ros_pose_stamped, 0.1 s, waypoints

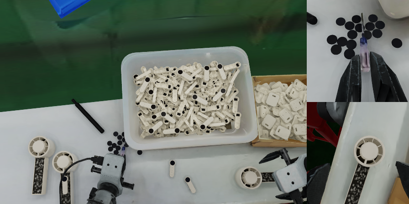R 131 -294 111, -16 53 -83, 96 27 -1, 80. L 224 72 14, 73 -27 -63, -33 -94 2, 9. Camera 149 -11 867, 26 -2 -97, -10 -100 0
right_pose: {position: {x: 0.1312, y: -0.2944, z: 0.1109}, orientation: {x: -0.581, y: -0.760, z: -0.171, w: 0.234}}
right_gripper: {position: 0.0803}
left_pose: {position: {x: 0.2244, y: 0.0723, z: 0.0143}, orientation: {x: 0.891, y: -0.149, z: 0.421, w: 0.079}}
left_gripper: {position: 0.0091}

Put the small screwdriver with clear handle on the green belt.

right_pose: {position: {x: 0.1316, y: -0.2945, z: 0.1110}, orientation: {x: -0.578, y: -0.762, z: -0.173, w: 0.236}}
right_gripper: {position: 0.0812}
left_pose: {position: {x: 0.2226, y: 0.0691, z: 0.0114}, orientation: {x: 0.890, y: -0.157, z: 0.421, w: 0.079}}
left_gripper: {position: 0.0000}
